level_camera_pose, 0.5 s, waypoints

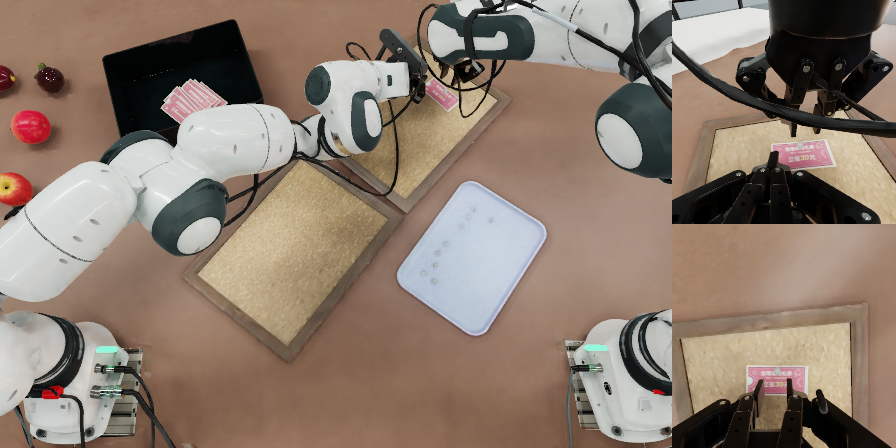R 248 977 709, 0 100 0, 70 0 -72, 29. L 185 983 710, 66 59 47, 58 -1 -81, 0. Camera 1038, -1 94 34, 100 1 0
R562744427500600500570500428029 L546746427566559547558499419000

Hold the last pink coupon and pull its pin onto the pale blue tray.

R562744427500600500570500429029 L548747427566559547558500419000
